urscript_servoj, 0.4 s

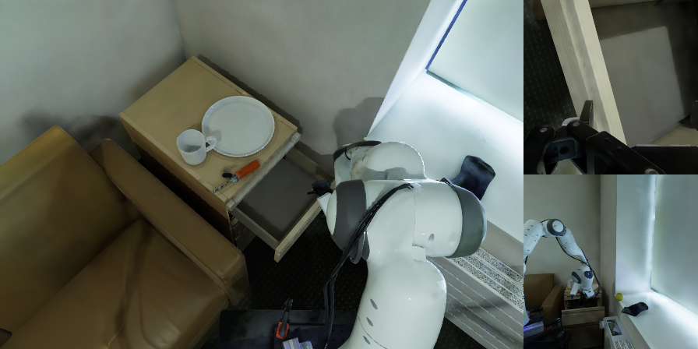R joints -1 33 -4 -130 84 146 -32, 506 26 208, 22 53 -82, 73 47 50, 88. Camera 52 188 1330, 45 1 -89, 2 -100 0
servoj([-0.0211, 0.5779, -0.0733, -2.2660, 1.4648, 2.5505, -0.5641])
rq_move(0)

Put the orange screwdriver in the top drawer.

servoj([0.2359, 0.4506, -0.1383, -2.2654, 0.9797, 2.6055, 0.1855])
rq_move(75)
